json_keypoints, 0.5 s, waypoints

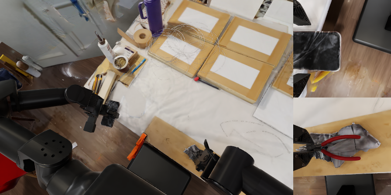R 260 -132 74, 2 17 -98, -99 11 0, 14. L 183 400 0, 0 0 -100, -33 94 0, 94. Camera 216 -26 915, 18 30 -94, 55 -82 -16
{"right": {"points": [257.8, -152.6, 192.6, 277.5, -134.0, 74.5, 243.5, -130.1, 74.3]}, "left": {"points": [183.0, 400.2, 119.7, 164.3, 453.9, -0.4, 201.7, 346.1, -0.2]}}

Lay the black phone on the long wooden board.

{"right": {"points": [255.7, -147.6, 191.3, 268.2, -127.9, 73.2, 248.3, -125.8, 73.2]}, "left": {"points": [183.1, 400.2, 119.6, 171.0, 435.0, -0.4, 195.2, 365.1, -0.3]}}
